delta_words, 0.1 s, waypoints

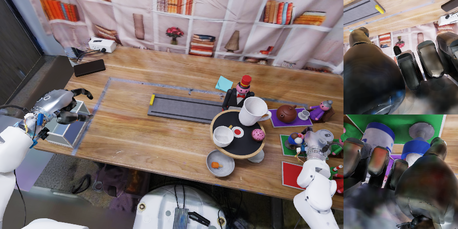R 532 822 402, -15 80 58, -79 26 -55, 68, tips 37 -128 242, 37 -210 242, 36 -145 142, 59 -145 137, 72 -151 118. L -289 613 427, 46 83 31, -16 -27 95, 58, tips -50 140 227, -49 210 224, -21 160 127, 2 159 126, 18 171 111. Camera 884, 0 84 55, 100 0 0

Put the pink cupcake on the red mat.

R left 11 up 79 away 2 tipaway 0 open 2t500500500i500500500 L right 1 down 1 tipaway 0 open 2t500501500i500499500
